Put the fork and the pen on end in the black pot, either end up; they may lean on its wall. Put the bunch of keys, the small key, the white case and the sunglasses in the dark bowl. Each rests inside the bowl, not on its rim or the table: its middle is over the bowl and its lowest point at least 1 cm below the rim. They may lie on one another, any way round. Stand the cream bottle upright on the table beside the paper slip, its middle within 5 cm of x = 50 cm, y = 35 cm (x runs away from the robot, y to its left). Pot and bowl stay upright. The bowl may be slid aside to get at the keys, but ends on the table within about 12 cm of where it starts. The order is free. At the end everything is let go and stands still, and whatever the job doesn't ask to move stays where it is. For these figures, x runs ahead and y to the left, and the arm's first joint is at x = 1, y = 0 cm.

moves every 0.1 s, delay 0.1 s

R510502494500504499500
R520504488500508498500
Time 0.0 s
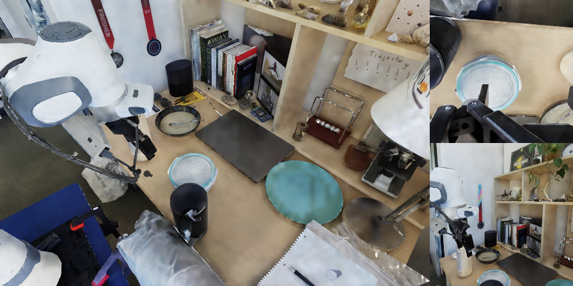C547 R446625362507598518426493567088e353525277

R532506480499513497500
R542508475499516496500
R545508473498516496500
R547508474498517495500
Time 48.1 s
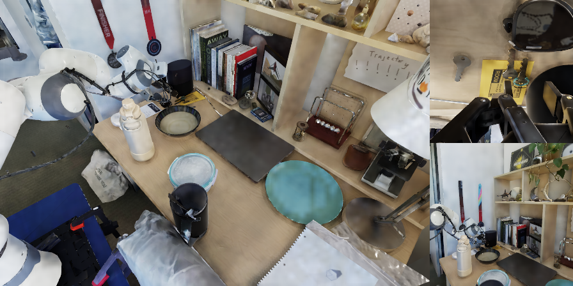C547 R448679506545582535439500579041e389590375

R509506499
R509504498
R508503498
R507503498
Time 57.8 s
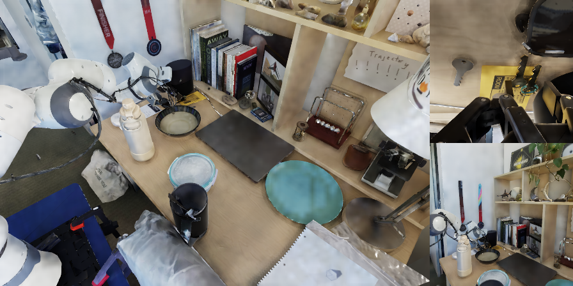C547 R452683507546580538437499578039e391597375

R493494497500495501500
R493494497499496501500
R493494497499496501500
R493494497499496501500
R493494497499496501500
R493494497499496501500
R493495497499496501500
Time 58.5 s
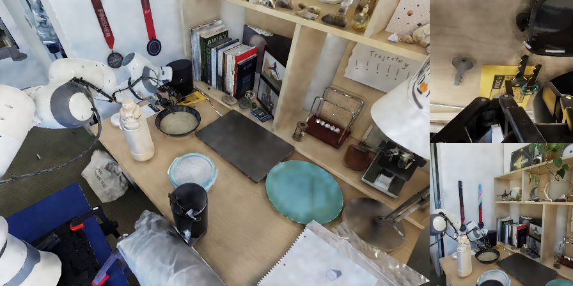C547 R452683507546580538437499577039e391597375

R493496497499496501500
R495499496
R496502496
R496505496
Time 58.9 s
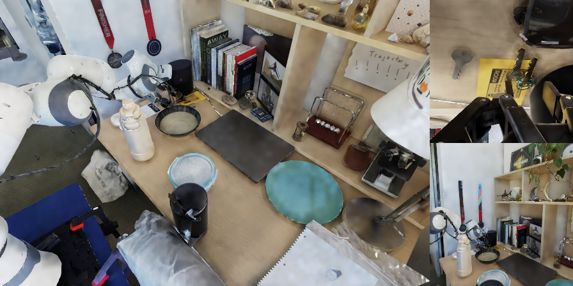C547 R452681507545581539435499576039e391594375

R497506495
R497506495
R497506495
R497506495
R497506495
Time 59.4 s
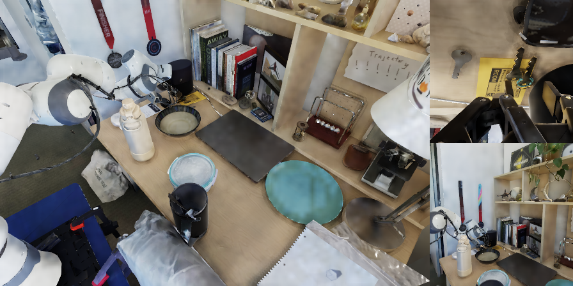C547 R451680507544581539435499576039e391594375

R498506495
R500505495
R502503496
R502501497
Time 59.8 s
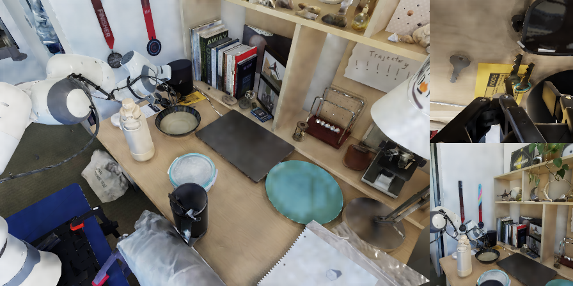C547 R450682506544581540434499575039e391593375

R503501497
R503501497
R503502497
R503502497
R503502498
R503504497
R504506496
R505507495499501499500
R505508494
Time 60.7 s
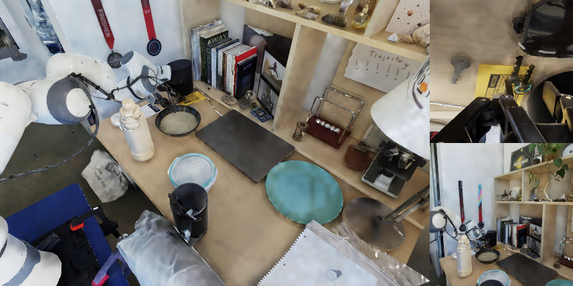C547 R450682506543581540434499575039e391593374

R506509495
R506509496499501499500
R506509497
R506510498
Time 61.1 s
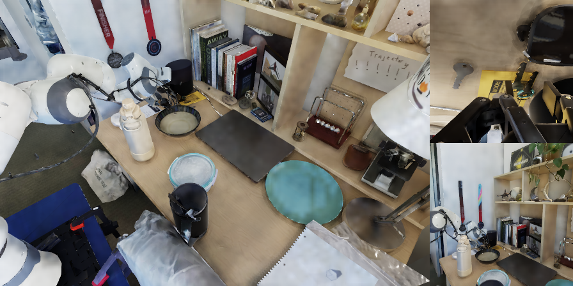C547 R450684505543581539434499575039e391593374

R506511499
R506512499
R506513500
R506514500
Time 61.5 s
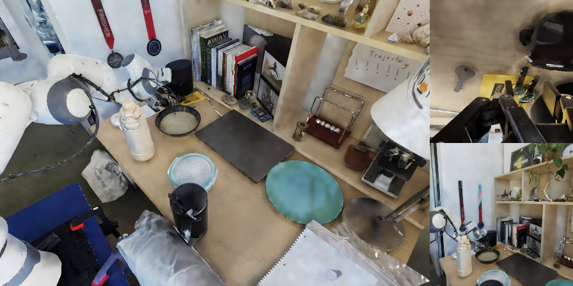C547 R450685504543582538434500575039e391593374

R506514501
R506514502
R506513503
R507514503
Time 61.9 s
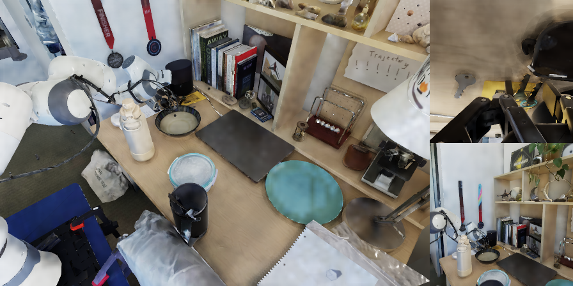C547 R450687504543582538434500575039e391594375

R507516503
R500500500500500500500
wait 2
R501502499
R502503498
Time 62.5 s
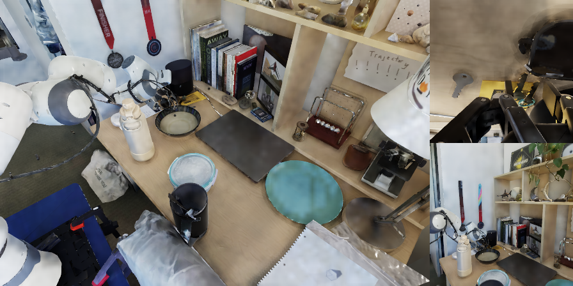C547 R449686504543582539433499575039e391594375

R502504498
R502504498499500500461
R502503498499500500461
R502503498500501500464
